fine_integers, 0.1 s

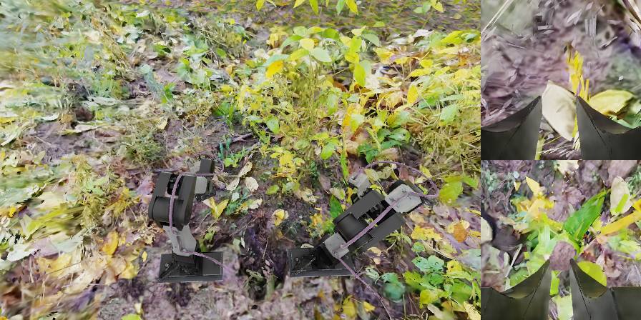R 164 -363 446, 47 43 -77, 67 -74 0, 17. L 290 205 323, 39 22 -90, 41 -91 -4, 32. Camera -177 37 1361, 53 0 -85, -4 -100 -3
16368,-36288,44605,-25555,-9849,-9274,1669,28990,20531,32349,-28712,-5939,-6588,3213

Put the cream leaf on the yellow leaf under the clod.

16365,-36287,44608,-25551,-9853,-9291,1512,26982,16896,33958,-29941,-2561,-6962,2846
